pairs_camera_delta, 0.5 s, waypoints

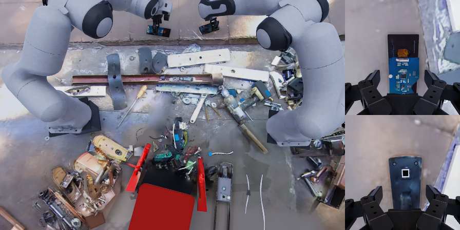R 220 -535 1209, 3 26 97, 36 90 -25, 73. L -83 -518 1214, 3 24 97, -19 95 -23, 76. Camera 1141, 0 -25 -97

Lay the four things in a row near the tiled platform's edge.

R: position x=+20 y=+9 z=-120 rotation rx=+0.2 ry=-1.8 rz=+0.5 grip=-1 | L: position x=-30 y=+97 z=-66 rotation rx=-0.4 ry=-6.3 rz=-16.0 grip=-22
